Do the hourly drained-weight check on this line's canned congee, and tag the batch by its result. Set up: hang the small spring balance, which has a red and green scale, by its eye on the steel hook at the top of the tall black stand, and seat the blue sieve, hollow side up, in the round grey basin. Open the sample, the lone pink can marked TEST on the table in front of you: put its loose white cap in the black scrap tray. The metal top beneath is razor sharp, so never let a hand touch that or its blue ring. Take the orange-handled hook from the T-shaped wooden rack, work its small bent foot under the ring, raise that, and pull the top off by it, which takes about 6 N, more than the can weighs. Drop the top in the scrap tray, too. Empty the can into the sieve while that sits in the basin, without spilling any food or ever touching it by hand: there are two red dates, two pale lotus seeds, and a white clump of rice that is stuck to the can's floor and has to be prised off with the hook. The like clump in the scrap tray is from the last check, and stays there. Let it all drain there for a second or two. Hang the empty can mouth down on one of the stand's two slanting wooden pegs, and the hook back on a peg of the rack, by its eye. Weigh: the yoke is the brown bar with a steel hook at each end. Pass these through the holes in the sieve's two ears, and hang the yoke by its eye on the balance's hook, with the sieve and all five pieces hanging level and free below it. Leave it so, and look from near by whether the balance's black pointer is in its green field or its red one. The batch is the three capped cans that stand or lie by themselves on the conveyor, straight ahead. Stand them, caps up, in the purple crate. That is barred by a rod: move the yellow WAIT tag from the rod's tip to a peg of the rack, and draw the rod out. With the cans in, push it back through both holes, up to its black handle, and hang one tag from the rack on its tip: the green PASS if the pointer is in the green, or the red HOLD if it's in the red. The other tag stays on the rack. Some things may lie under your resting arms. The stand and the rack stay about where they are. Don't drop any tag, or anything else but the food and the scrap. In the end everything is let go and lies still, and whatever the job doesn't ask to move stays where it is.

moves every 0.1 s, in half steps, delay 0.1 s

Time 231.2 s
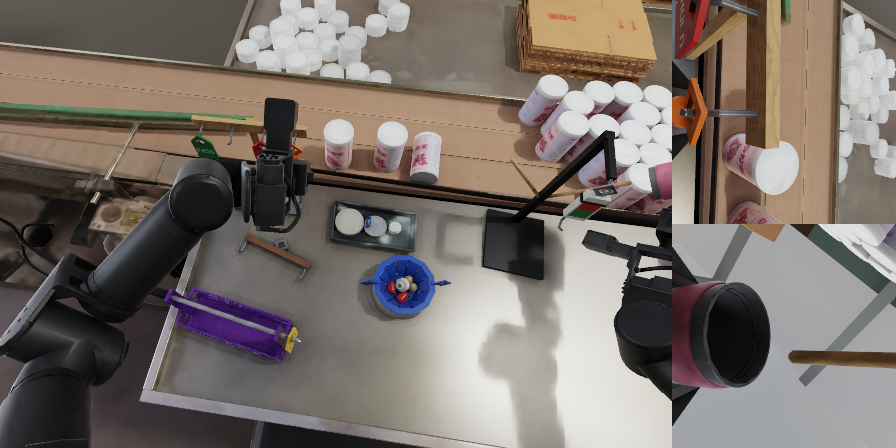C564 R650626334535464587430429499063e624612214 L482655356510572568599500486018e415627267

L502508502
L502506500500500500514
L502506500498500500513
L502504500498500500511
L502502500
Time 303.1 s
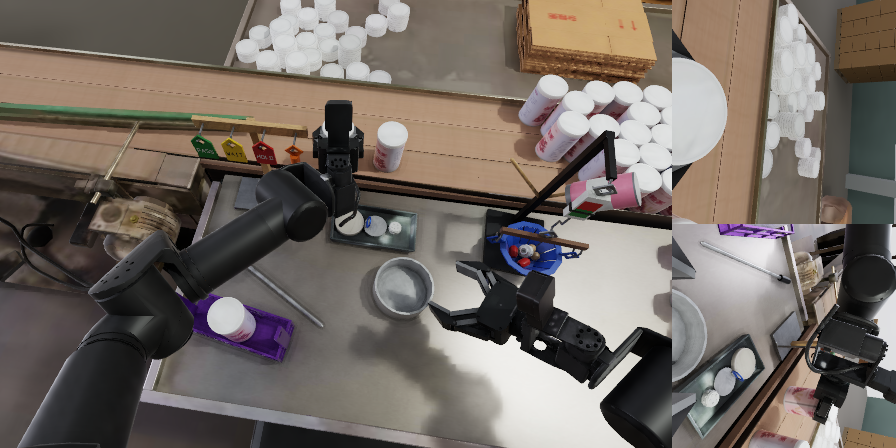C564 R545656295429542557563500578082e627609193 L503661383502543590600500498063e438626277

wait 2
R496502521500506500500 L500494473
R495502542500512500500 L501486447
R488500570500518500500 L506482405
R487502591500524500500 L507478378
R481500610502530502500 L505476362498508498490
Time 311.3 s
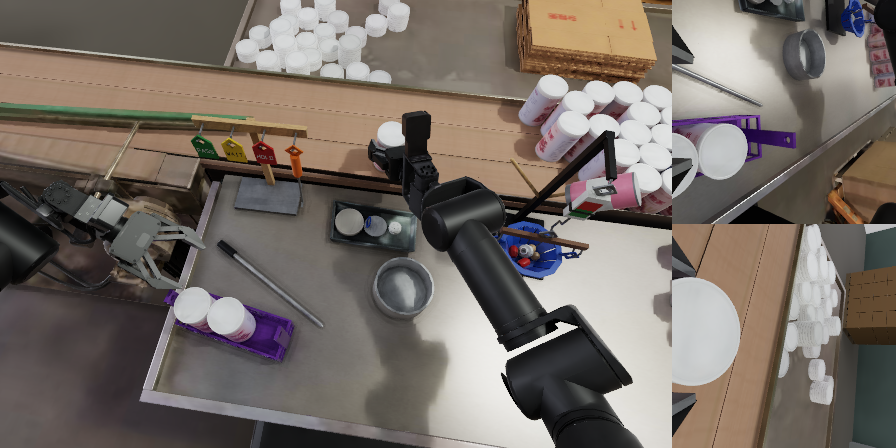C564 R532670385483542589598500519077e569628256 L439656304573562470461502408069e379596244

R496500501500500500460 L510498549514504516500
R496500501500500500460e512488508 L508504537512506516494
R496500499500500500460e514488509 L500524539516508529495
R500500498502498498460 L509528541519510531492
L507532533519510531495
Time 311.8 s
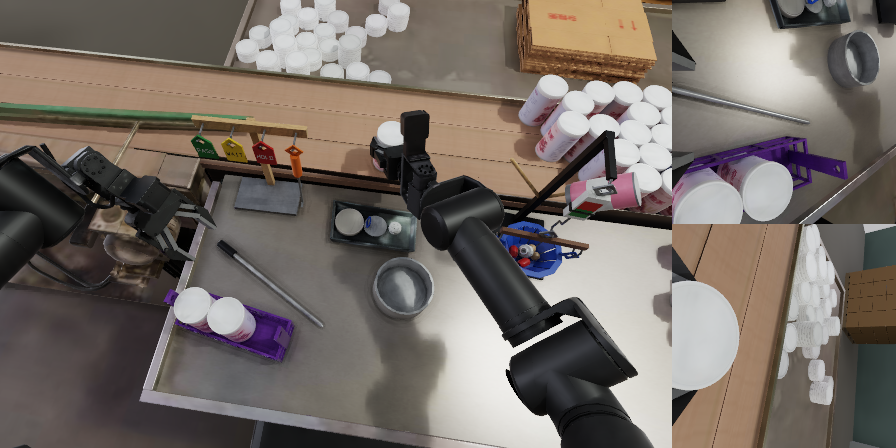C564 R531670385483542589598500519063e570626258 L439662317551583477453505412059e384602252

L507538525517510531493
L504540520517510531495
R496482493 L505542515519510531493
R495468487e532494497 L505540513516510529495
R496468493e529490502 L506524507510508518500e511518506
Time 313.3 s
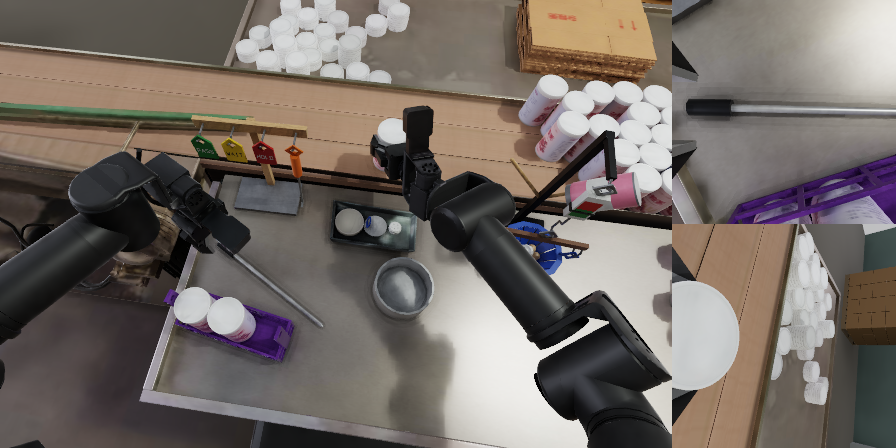C564 R531663381482542589598501519063e579625256 L439680326502600498438500421045e391609258

R499490504 L502508502503502505500
R499490504 L502504500
R499490504
R498490502
R498492502
R498492502
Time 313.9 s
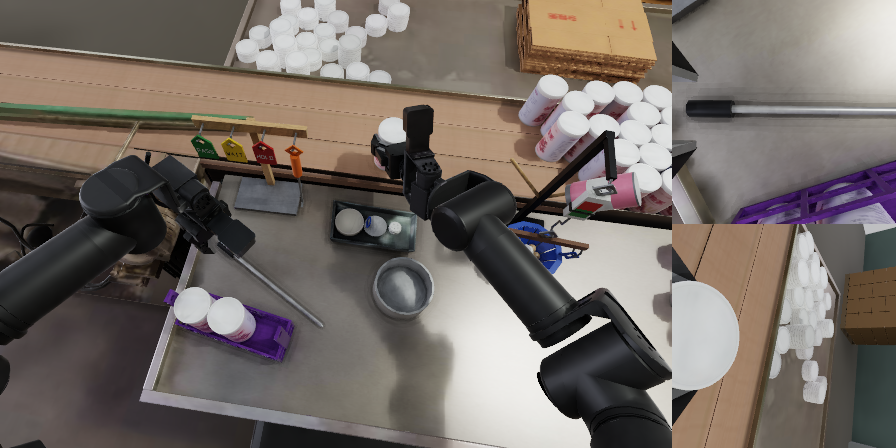C564 R531662381482542589598500519063e579624257 L440681326499600500437499422045e391610258

R498494502
R498494502
R498494502
R498494502
R498494502
R498494502
R498496502
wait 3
R487492478500496500490
R477486458500490500490
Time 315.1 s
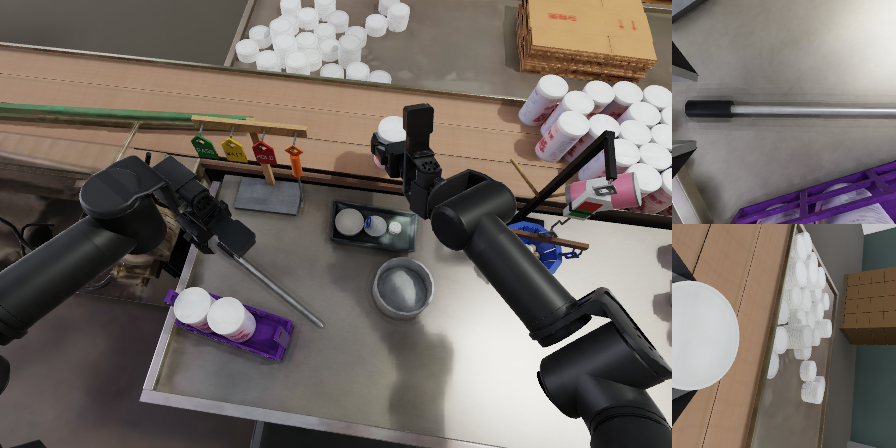C564 R530661380482541589598500520063e581625255 L440682326499600500437499422045e391610258

R459480423498482500490
R448478399498478498490
R434474383500472498490
R429474376500468500490
R424482375500466500490e533520454
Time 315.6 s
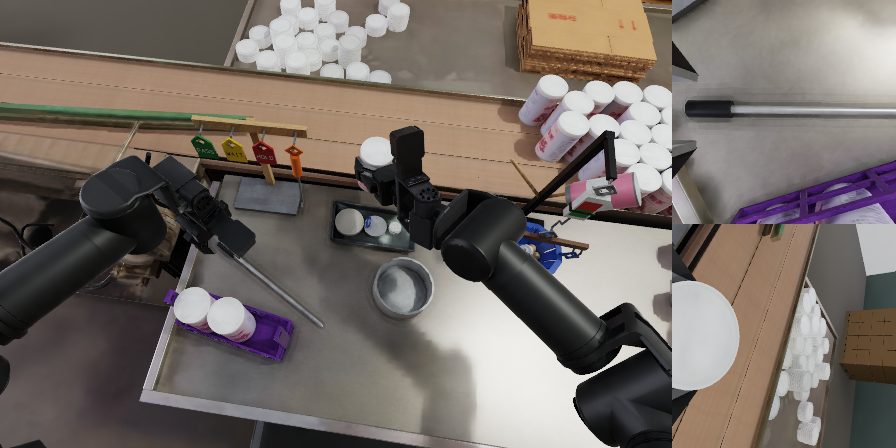C564 R516653356464542583592500540063e592627247 L440682326499600500437499422045e391610258

R420490376500464498490e522520459
R417496379498462500490
R418500383500460500490
R411512382500458498490
R409516382498456498490
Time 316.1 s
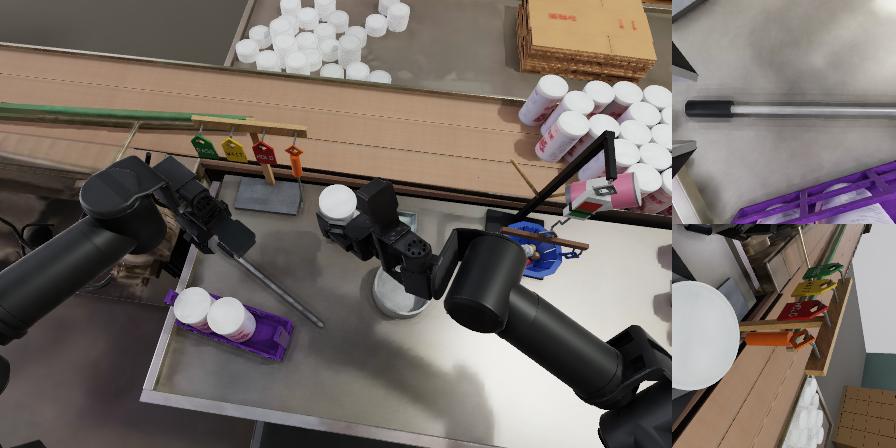C564 R497651329440541568575499566063e597629241 L440682326499600500437499422045e391610258

R408518383498454498490e486516491
R408518387500456498490e478520494
R412516392498460500490
R420514401498462500490
R440510429500472500490
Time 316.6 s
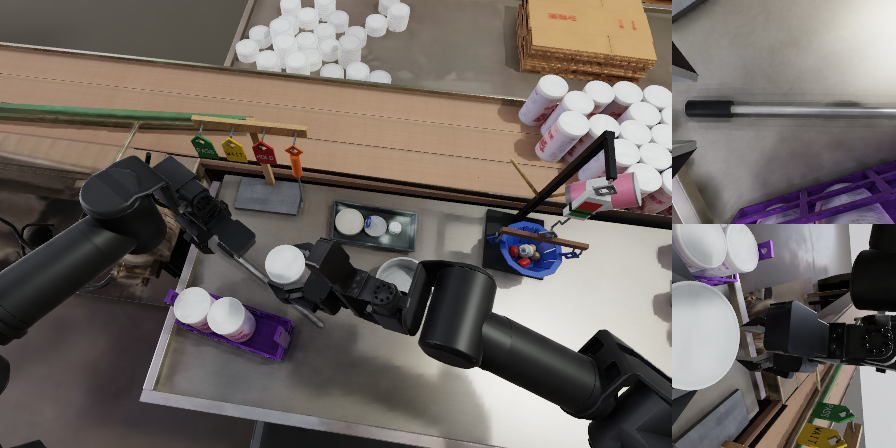C564 R474655301419543540544499590063e594632240 L440682326499600500437499422045e391610258

R456506446500478500490
R478504472498488500490
R492504490e492508493
R500502498e496510491
R499502496
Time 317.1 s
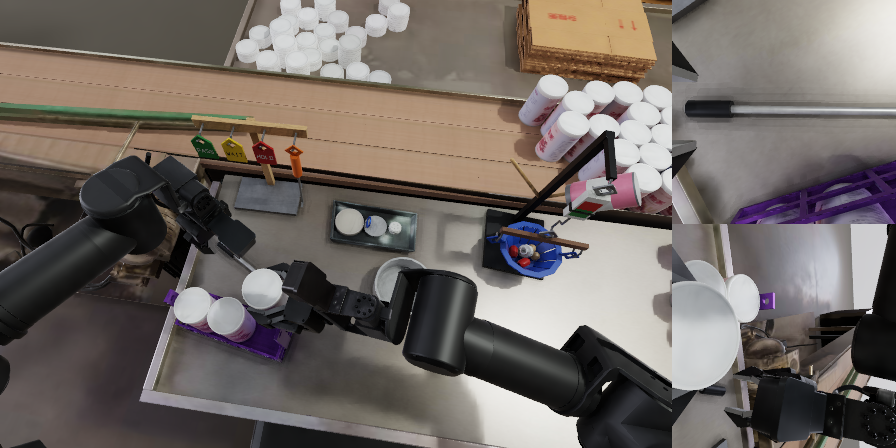C564 R467656293414543529532500595063e591632242 L440682326499600500437499422045e391610258

R497500497
R497500495
R499500496
R499500496
R499502496
R499502496
R499502496
R499502496
R499502496
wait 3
R496502480
R490506463
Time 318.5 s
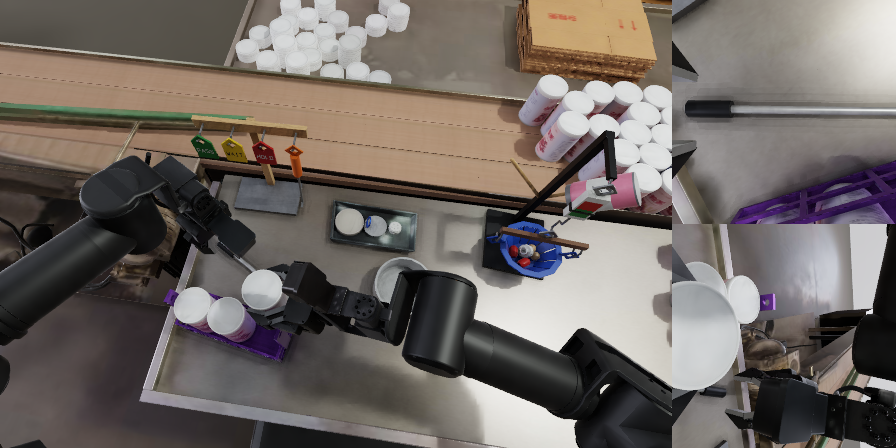C564 R466656292414542530533500595063e590633241 L440682326499600500437499422045e391610258

R487510450500500498490
R487512448
R486512456
R490516463
R494520481
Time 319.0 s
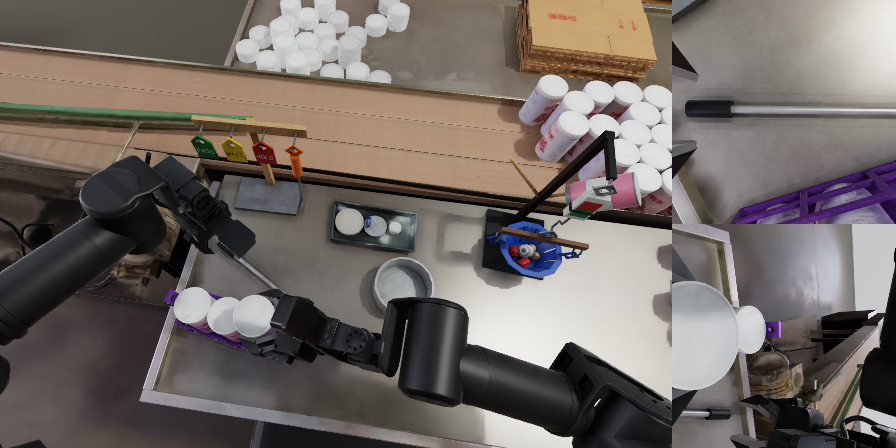C564 R463659281415543530533499594063e590636237 L440682326499600500437499422045e391610258

R498522490
R502528500e497510484
R502530500e497512484
R502536500
R500540500
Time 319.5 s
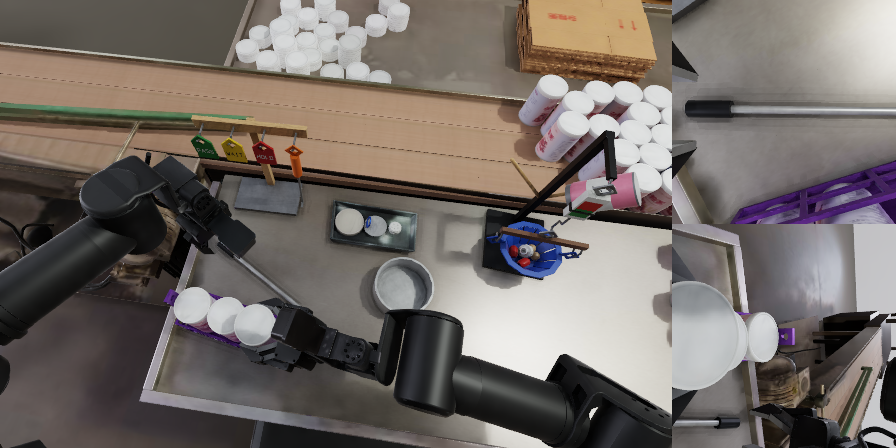C564 R463665280415542530533499594063e589638234 L440682326499600500437499422045e391610258

R502534498
R502528500
R500524500
R502526498
R500520498
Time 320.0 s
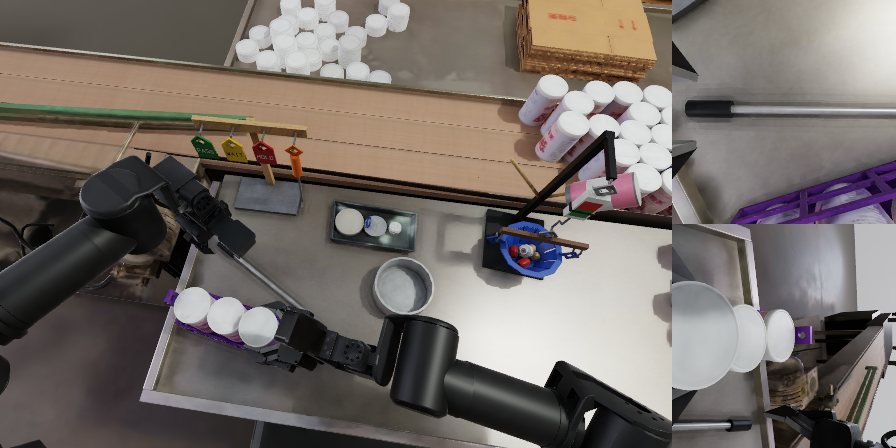C564 R463671280415543530533499594063e589639232 L440682326499600500437499422045e391610258

R500516500
R500514498
R500512498
R500514498
R500514500
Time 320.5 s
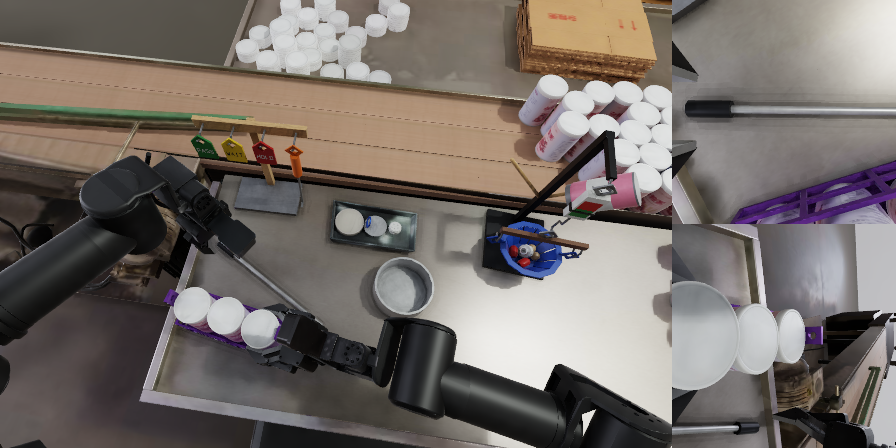C564 R463675280415543530533499594063e589640232 L440682326499600500437499422045e391610258

R500510498
R500506498498500498516
R500504498498500498516
R500502500500500500514
R502504502500502500505
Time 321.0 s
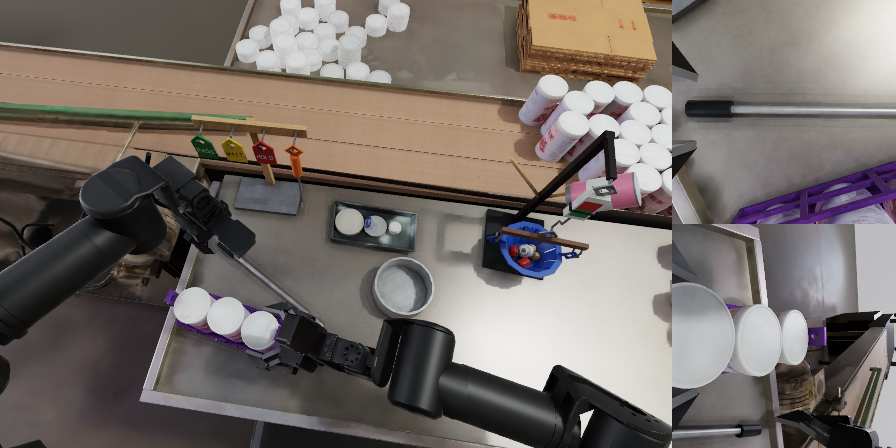C564 R463675280414543529533500595077e589640231 L440682326499600500437499422045e391610258

R502506500
R502508500
R502508500
R502506500
R502506500
R502508500
R502508500
R504508499
R504506499
R504506499
R504508501
R504508501
R504508501
R504508501
R504508501
R504508501
R504508501
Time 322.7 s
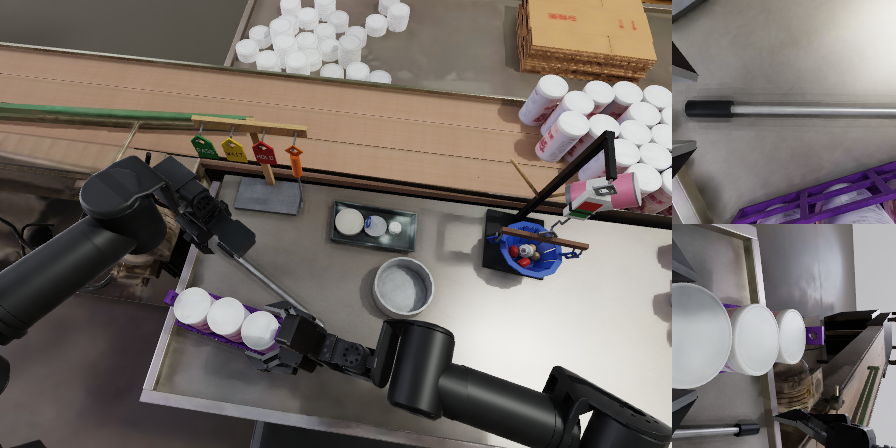C564 R463675280415542530533500594078e588640231 L440682326499600500437499422045e391610258

R502506500
hold
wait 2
R500478498 L500520502
R498452500 L499542504
R497426505 L500554500500500498500
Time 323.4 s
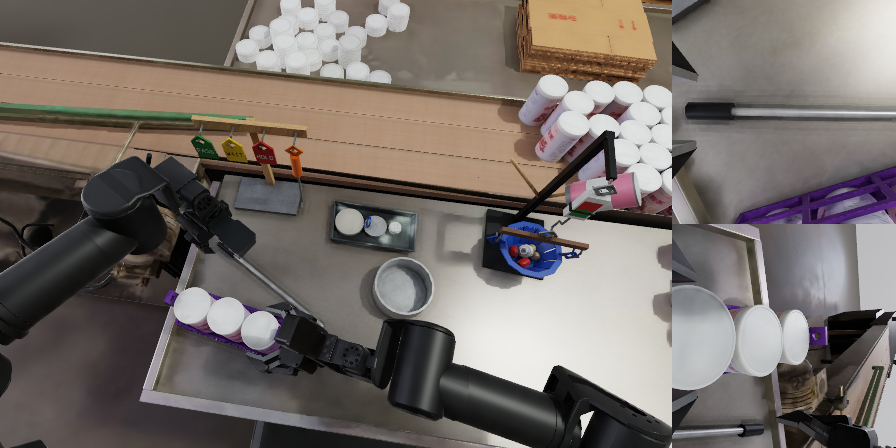C564 R463672279415544530533501594078e589640232 L440685327499600500437500422045e392611258

R497422505 L500554498
R497438503 L498542498
R510454500 L500534498
R525464493502498502500 L500532500
R547490488503498503500e544494466 L502522498500502500460
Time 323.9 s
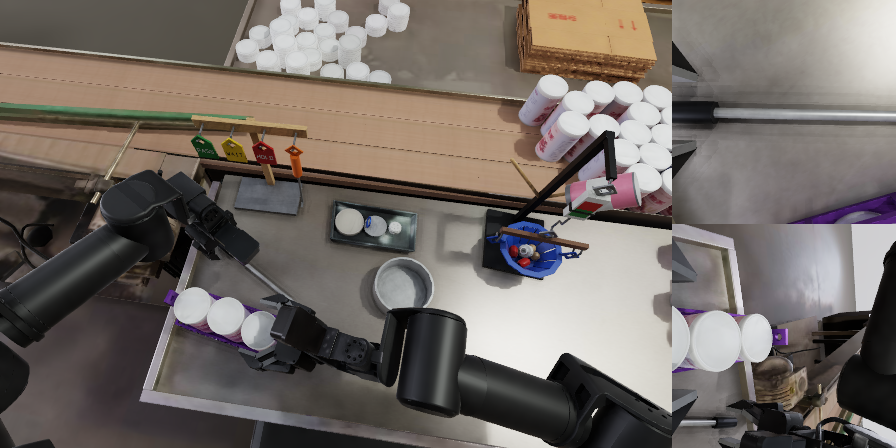C564 R465659279415543530533500594078e592637233 L439695327500600501438501422045e394614259

R559514481e556492447 L502510498500502500460
R557526480500502502500 L500502500500500500468
R555522480 L500500500498500500483
R560524475501500504500 L500500500500500500482
R566530474501498504500 L500502500500500500482
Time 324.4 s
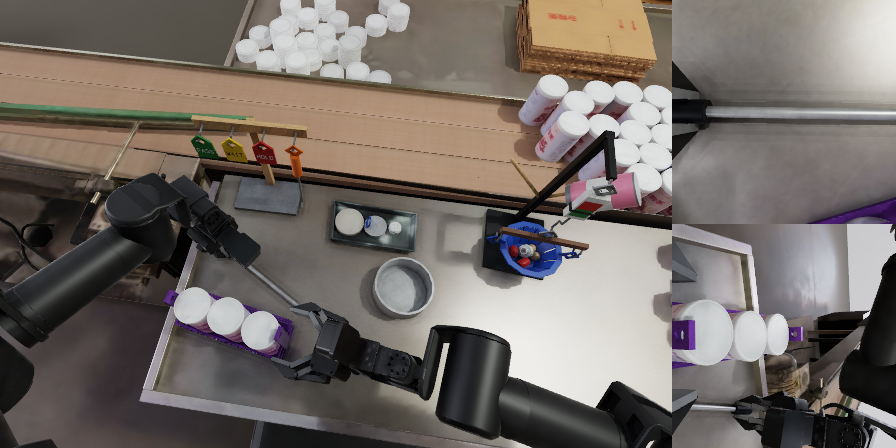C564 R478662275413540531533499594078e603634224 L439696327500600501437500422018e395615259

R539520481
R539522483
R551520479501500504500
R564530476e537472445
R561532477500500502500e530476451
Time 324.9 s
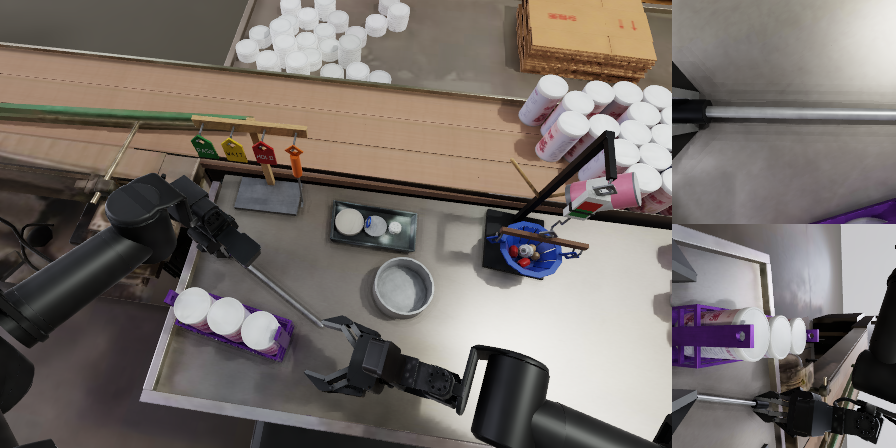C564 R493668269412537530532499595078e614627213 L440696327500600501437500422018e395615259

R557526482
R534518489
R511508496 L500480498
L500464500
L501458504
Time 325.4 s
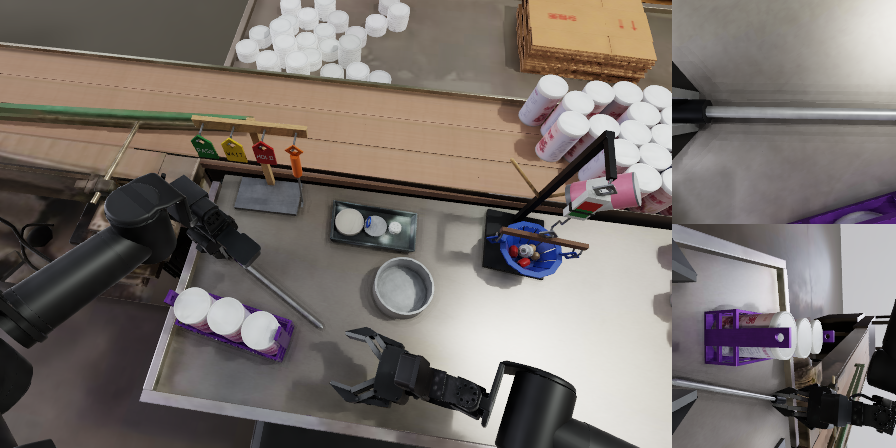C564 R500672267412536531532499595078e618624207 L439694326499600499437499422018e395614259

L500470508
L499476506
L501474504
L501472506
L501476506
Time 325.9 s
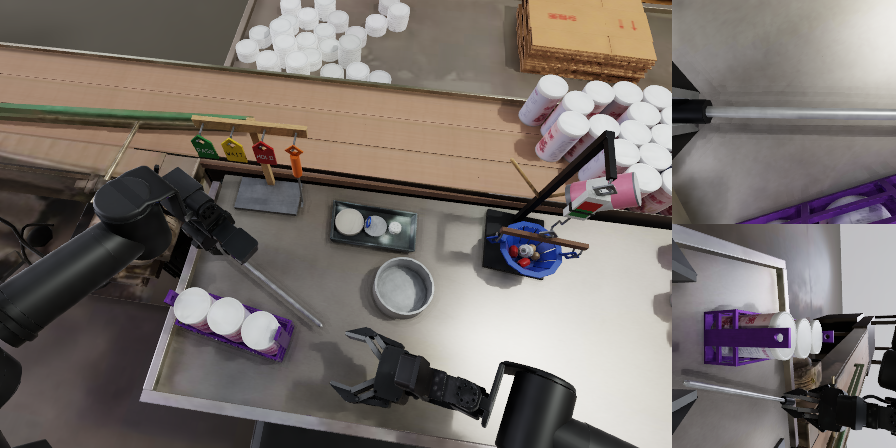C564 R500672267412536531532499595078e618624207 L439689326499600500437499422018e393612258

L499480506
L499480506
L499480506
L501480506
L501484506
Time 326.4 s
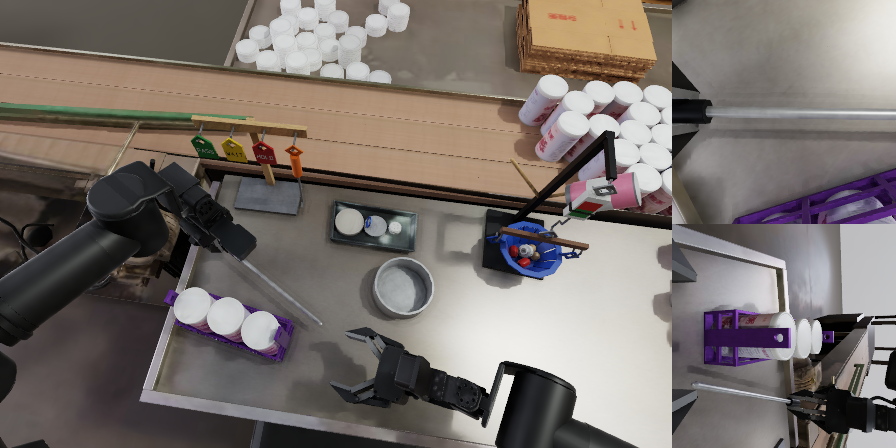C564 R500672267412536530532499595078e618624207 L439686326499600500437499422018e392611258

L501488506
L499490504
L499492504
L499492504
L501492504
L501492504
L501494504
L501494504
L501494504
L501494504
L501494504
L499494504
L498496502
hold
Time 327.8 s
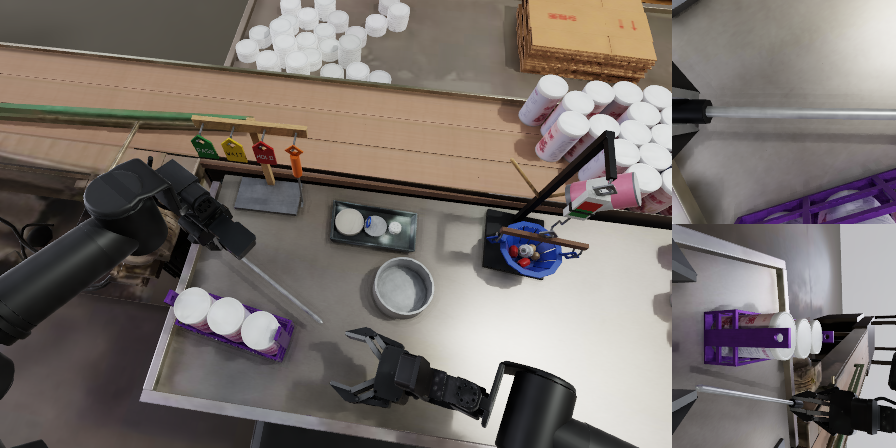C564 R500672267412536530532499595078e618624207 L439684327500600500437500422018e392611258

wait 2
L485486515502498500490
L469474529503496497490
L442454553505492497490
L425442569507490496490
L411432580509486496490
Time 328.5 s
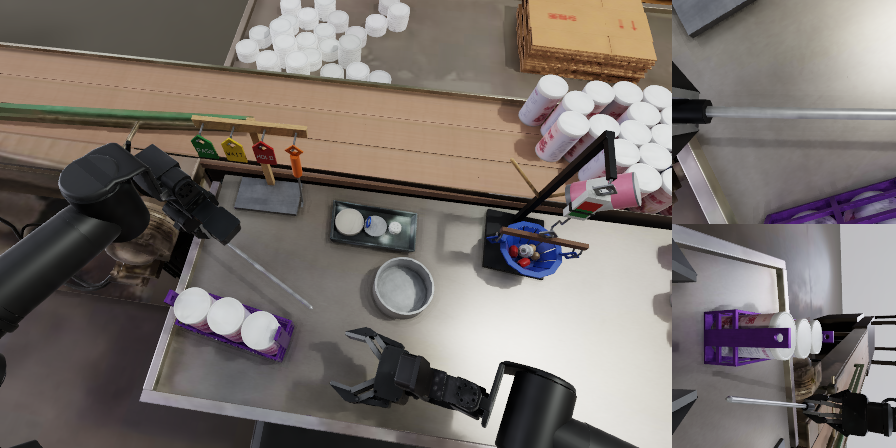C564 R500672267412536530532499595078e618624207 L430677336502600503440504420018e391607260

L409430581507486496490
L399434571509484496490
L394438561511484494490
L377456526509484494490
L367468502511482494490
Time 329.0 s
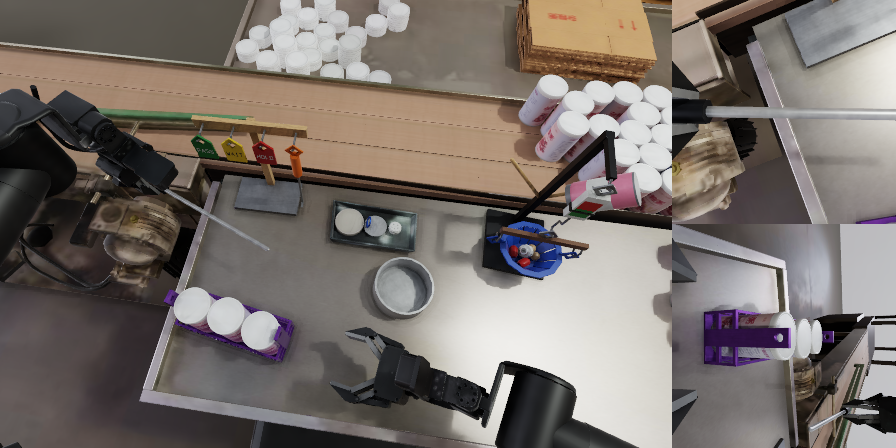C564 R500672267412536530532499595078e618624207 L404662351506599512451513414018e389600261

L366492467509484496490
L375508443507486494490
L381524423503486497490
L386528416503486497490
L396530414503490497490
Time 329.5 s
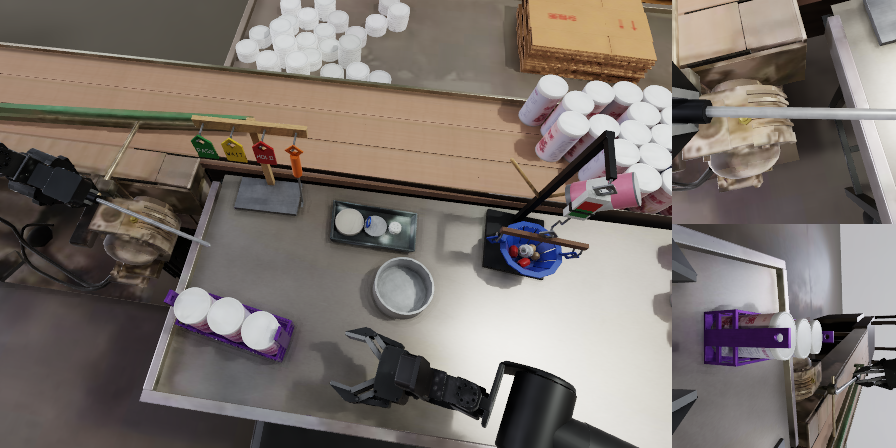C564 R500672267412536530532499595078e618624207 L376661340509597521463523410018e381593251

L396532414502490500490
L418528430500492500490
L439522445500494500490
L472514473
L487508486
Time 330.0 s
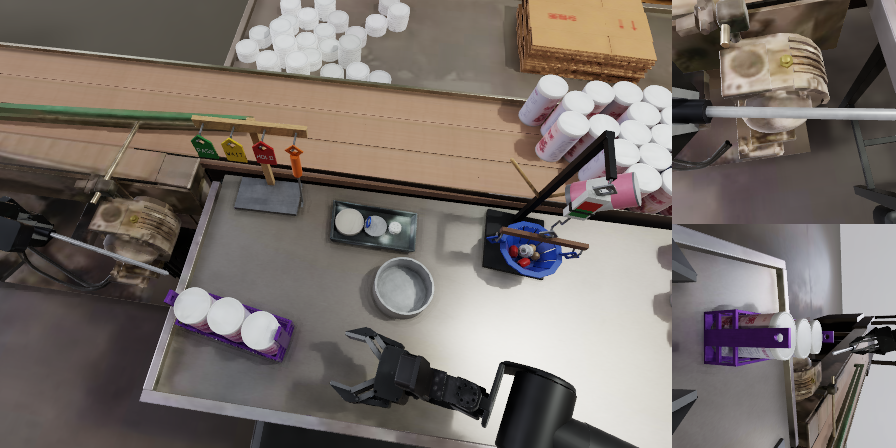C564 R500672267412536530532499595078e618624207 L357666325510596526469527409018e376587241

L499504496
L499504496
L499504496
L502504498
L502504498
L502504498
L500504498
L499504496
L502504498
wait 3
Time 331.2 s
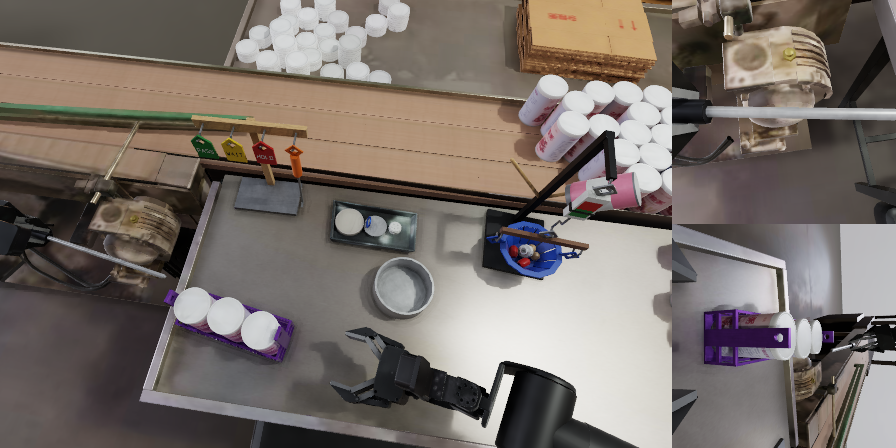C564 R500672267412536530532499595078e618624207 L356667324509596525469527409018e376585241

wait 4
L500498482
L503496465500498500490
L502498453
L506502454497500503490
L503502467
L510502481
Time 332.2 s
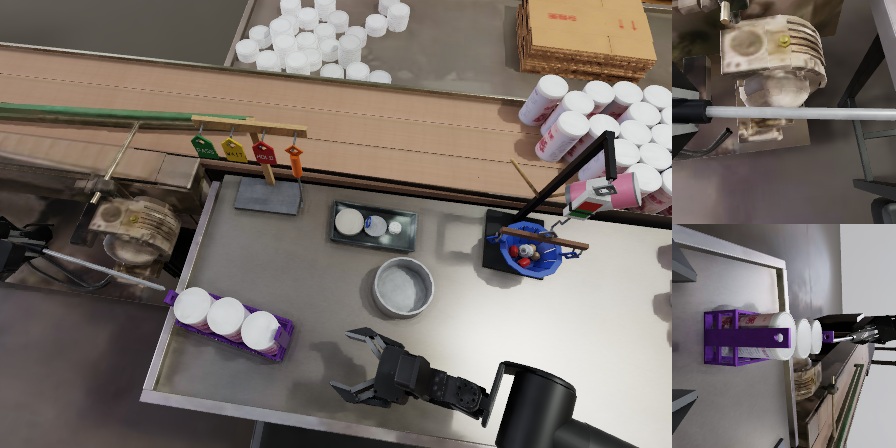C564 R500672267412536530532499595078e618624207 L357666316508596525470527408018e374576235

L516502490
L519500492
L515500493
L513500495
L516500497
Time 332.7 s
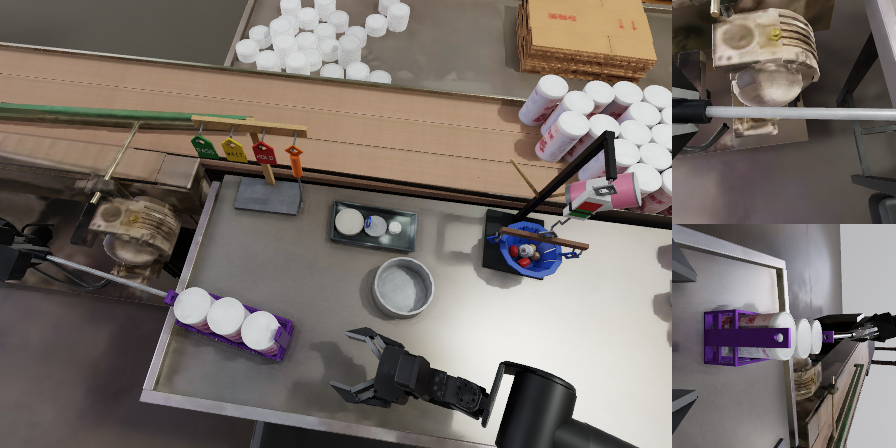C564 R500672267412536530532499595078e618624207 L360666314508597525470526408018e374572232

L516500497
L516500499
L510500500
L504498499
hold
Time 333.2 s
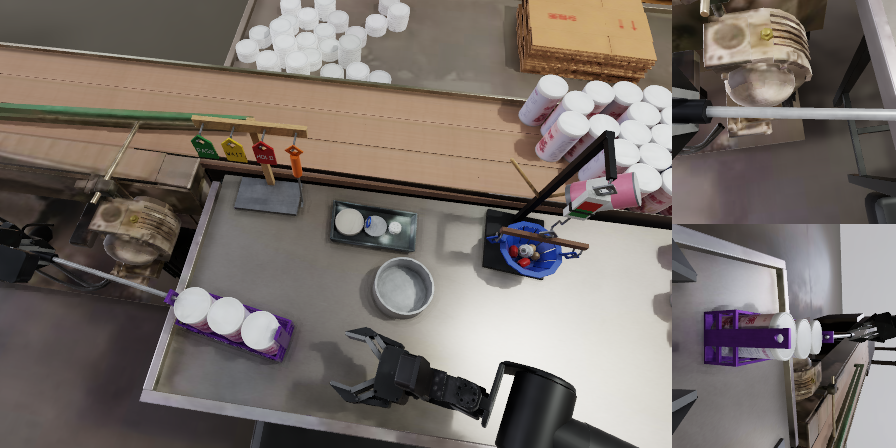C564 R500672267412536530532499595078e618624207 L362666313508597525470526408018e374570231

hold
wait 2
L523498495
L545498488
L563500480
L571500477
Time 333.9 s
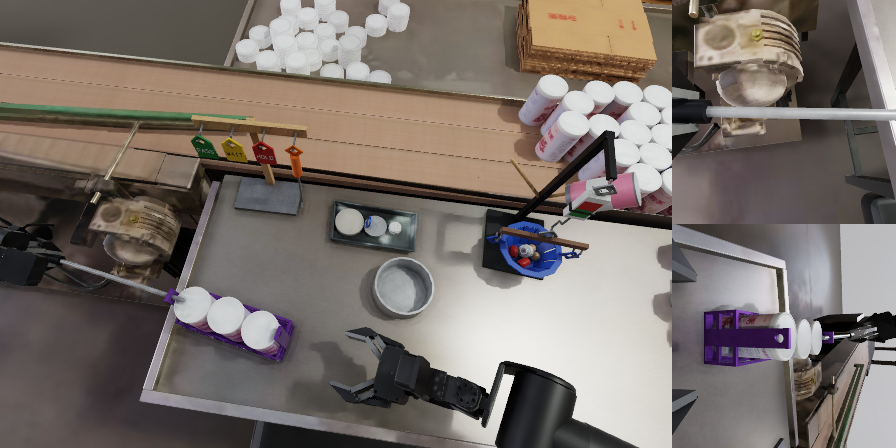C564 R500672267412536530532499595078e618624207 L368666311508597525470526408018e374567230

L552498483500502500490
L552498485
L561498481
L554500482
L544498486
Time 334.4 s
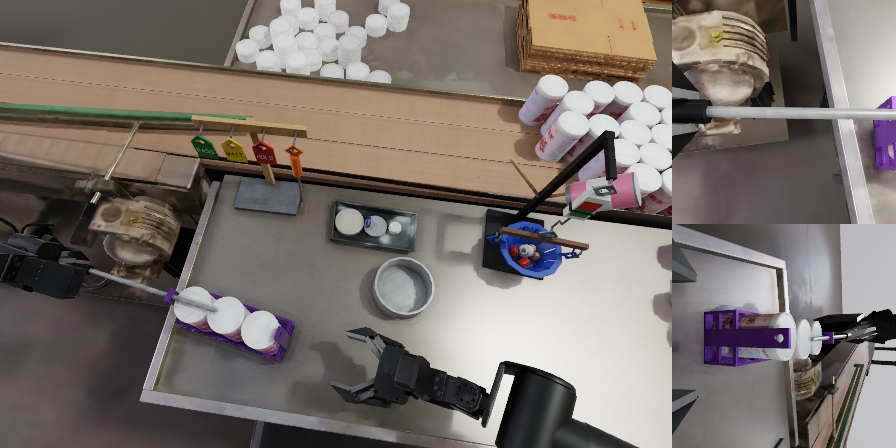C564 R500672267412536530532499595078e618624207 L384666306508597525470526408018e375560226

L540498487502502502490
L542498487
L534500489
L521500493e503490505
L522500495e503490505
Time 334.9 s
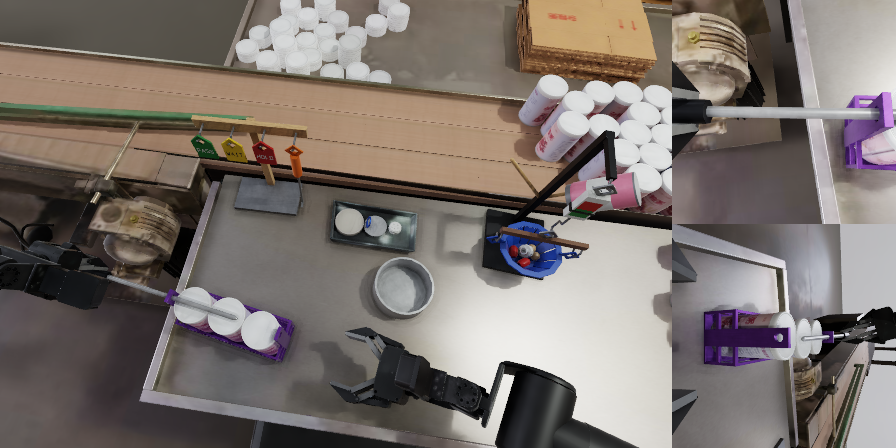C564 R500672267412536530532499595078e618624207 L392666303508596526469527409018e375558224

L520498496
L520498496
L520498498
L518498498
L518498498
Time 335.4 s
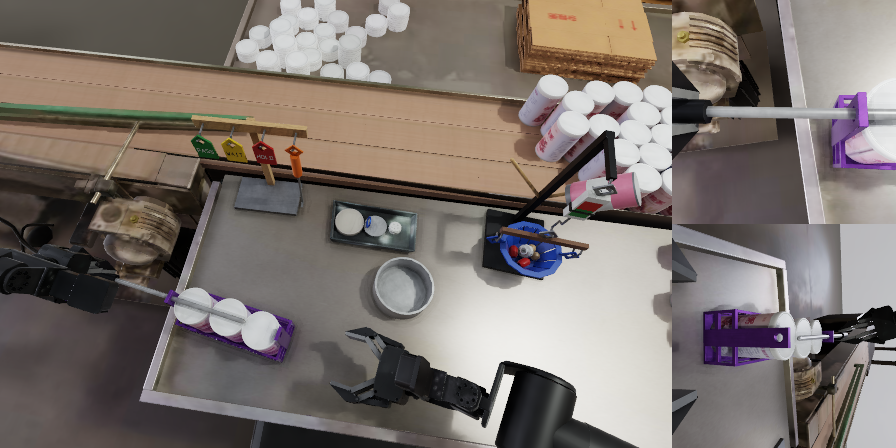C564 R500672267412536530532499595078e618624207 L395666302507596525470526408018e376557225

L518498498
L516498499
L513498501
L507498503
L505498503
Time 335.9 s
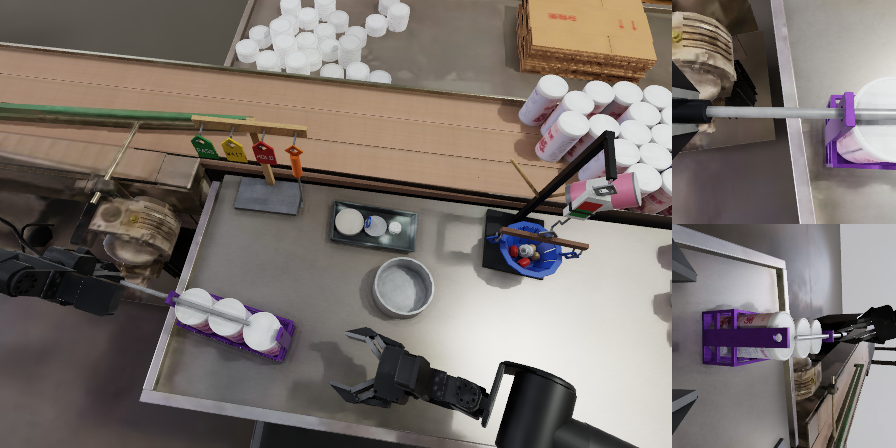C564 R500672267412536530532499595078e618624207 L397666302507596526469527409018e376556225

L505498503
L505498503
L505498503
L505498503
L505498503
L505498503
L504498501
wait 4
L514504497500500498490
L527506492497500495490
L534510489496500493490
L532510489496500493490
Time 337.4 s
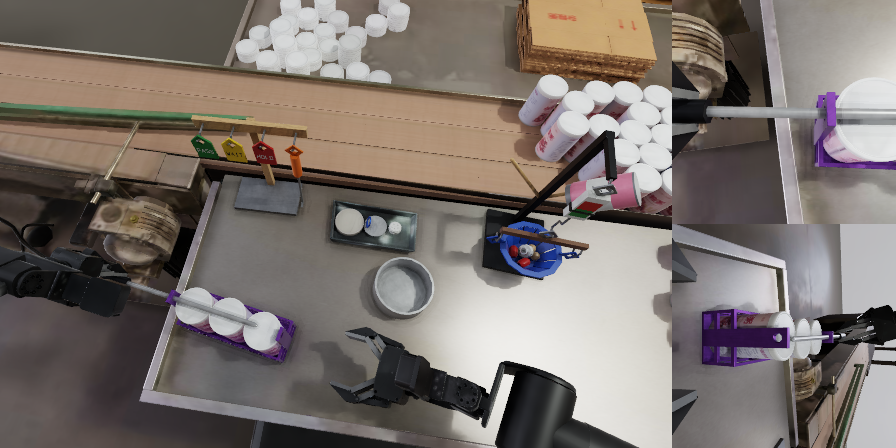C564 R500672267412536530532499595078e618624207 L401666301510596524469526409018e376557225

L527506490
L522504489
L521502491
L521502491
L519502492
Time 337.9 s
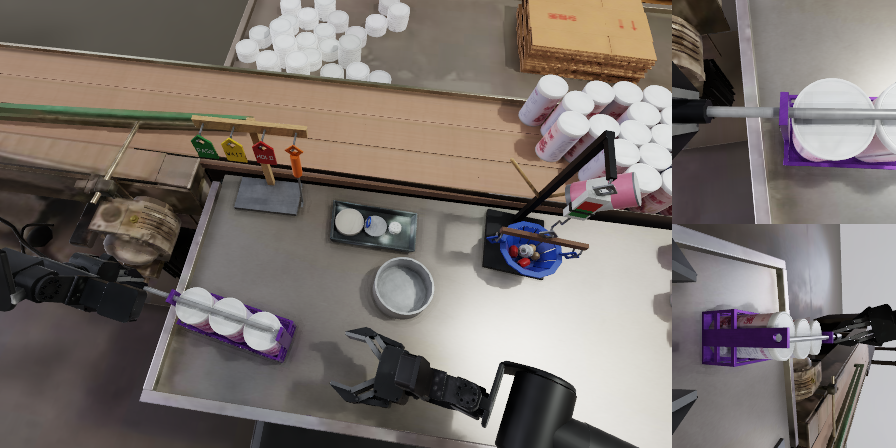C564 R500672267412536530532499595078e618624207 L409667298513596523470526408018e375558225

L519502492
L519502492
L521502491
L525502491
L521502491
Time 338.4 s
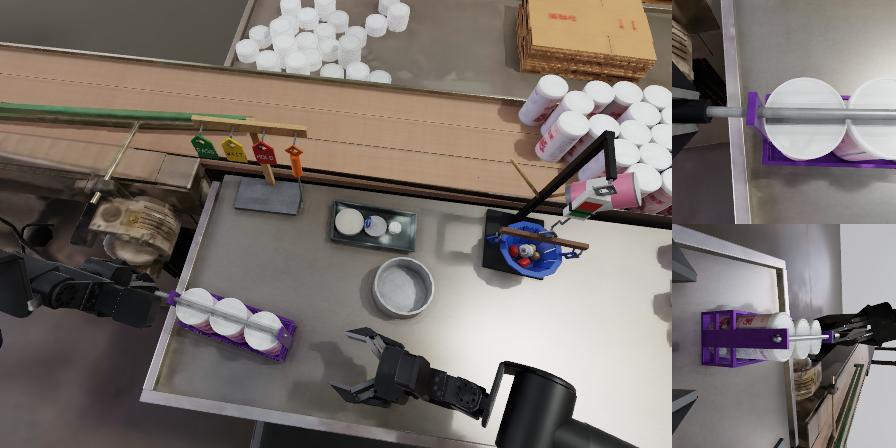C564 R500672267412536530532499595078e618624207 L414667296512596523470526408018e375558226

L521502493
L517502494
L513502495
L505502497
L505502497
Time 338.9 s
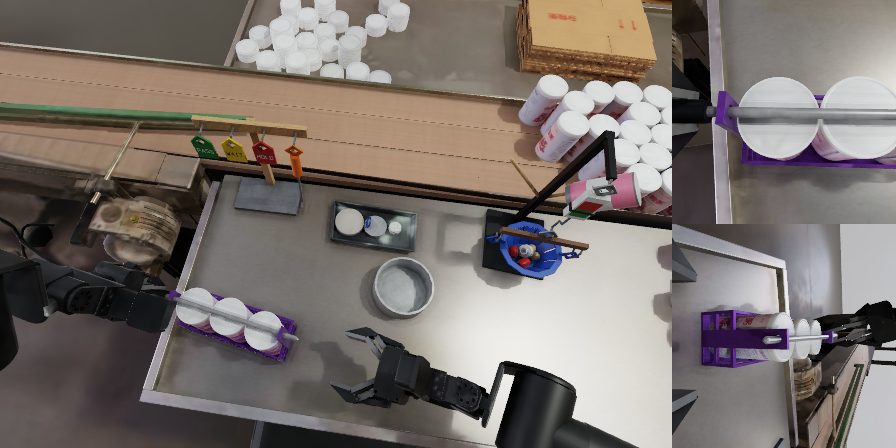C564 R500672267412536530532499595078e618624207 L418667295513596523470526408018e375559226

L507502496
L511502496
L511502496
L505502497
L500502498500500502518
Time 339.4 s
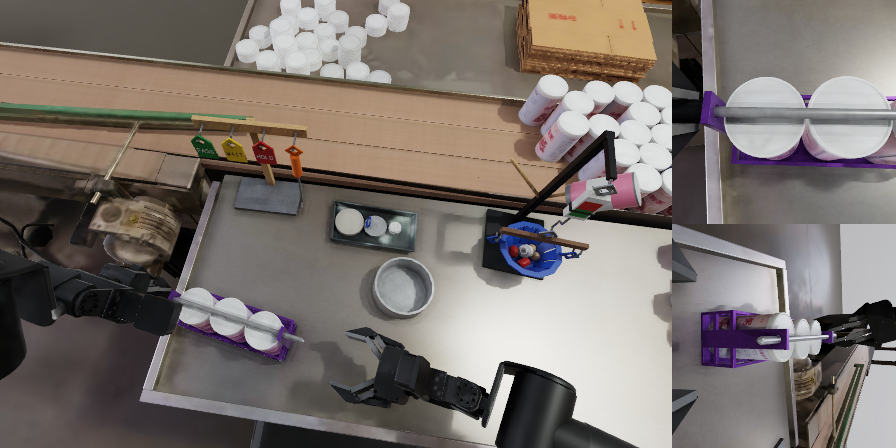C564 R500672267412536530532499595078e618624207 L421667294512596523470526408018e375560226

L500502500500500502518
L498502498500500500516
L495504497498498500505
L491506498
L491504498
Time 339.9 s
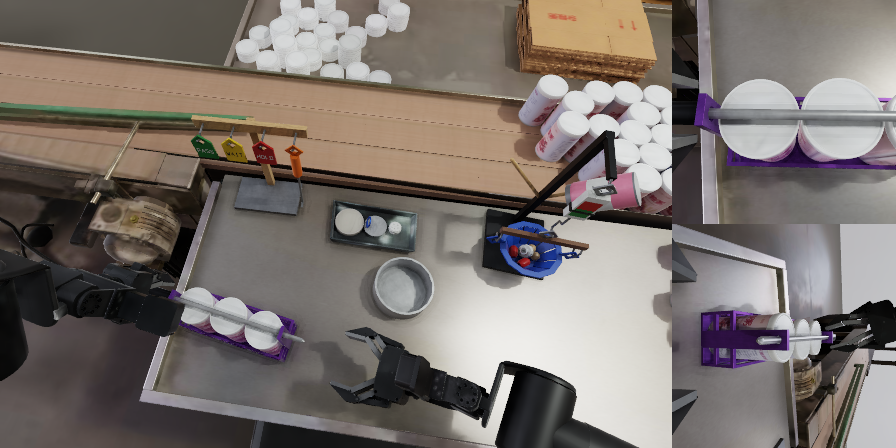C564 R500672267412536530532499595078e618624207 L422667294513596524470526408036e375560227

L491504498
L491504498
L492504500
L491504498
L491504498
L491504498
L491504498
L492504500
L494504499
L496504499
L497504497
L497502497
L497502497
L498502498
L498504498
L498502498
L498502498
L498502498
L498502498
L498478498
L498452498
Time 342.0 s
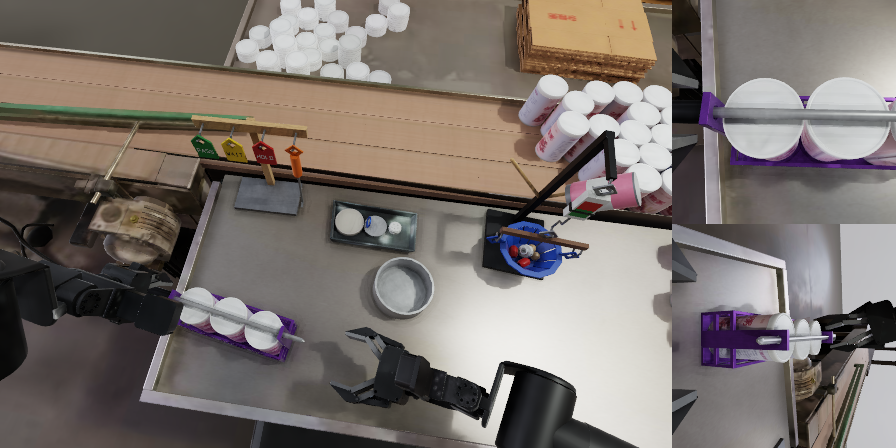C564 R500672267412536530532499595078e618624207 L421666293512597522471525408036e375558225

L499430506504500499500
L502426510503498497500
L506444529504482491500
L512462547506468482500
L517476560509460476500
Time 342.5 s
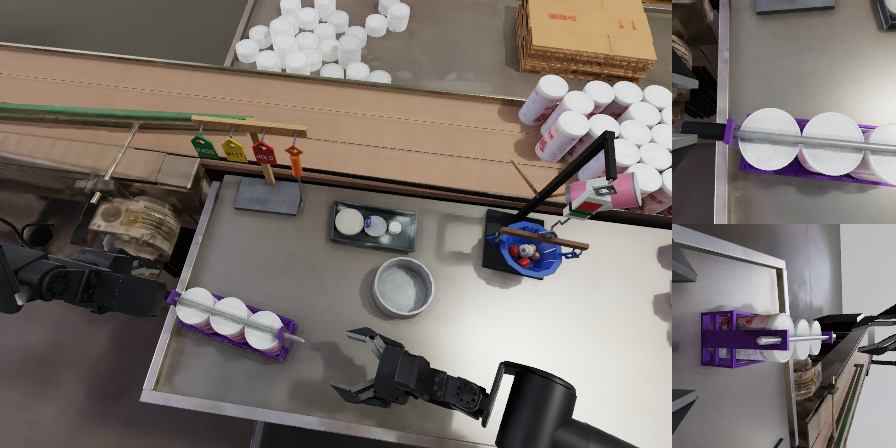C564 R500672267412536530532499595078e618624207 L422652296515596525481528406036e376554221

L517480568511454473500
L519480570510452471500
L519480572510452471500
L519480572510450471505
L521480571510450469505
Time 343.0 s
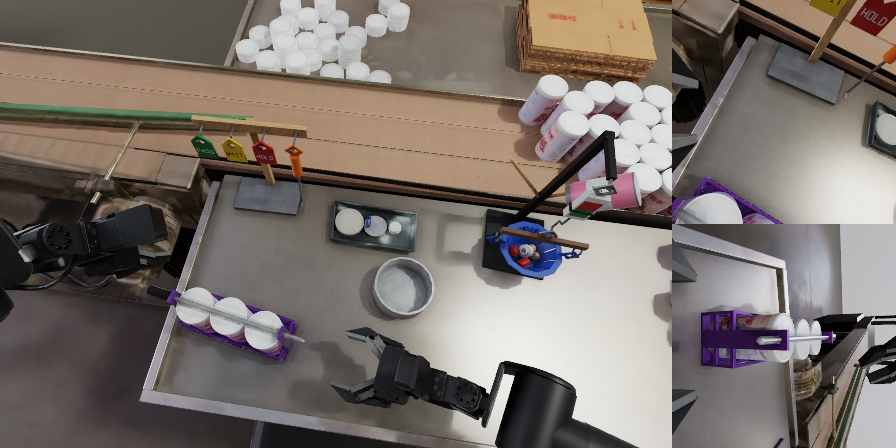C564 R500672267412536530532499595078e618624207 L426648313524588541531533411036e374564224

L519478572510452469505
L517480570508452472500
L517484568506452472500
L519482568508452470500
L517482568508450470500
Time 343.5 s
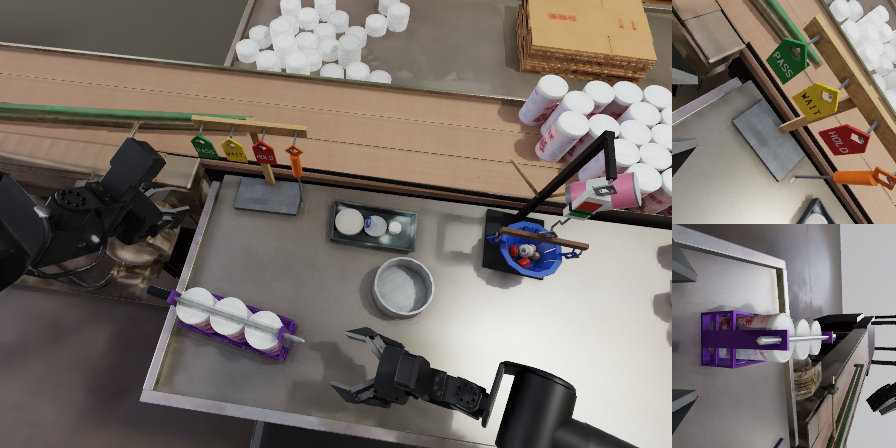C564 R500672267412536530532499595078e618624207 L431643333523576561578523442042e374576234

L517484568508450470500
L518488564508454472500
L516490558506458472500
L515496542504466479505
L511498532503474485505
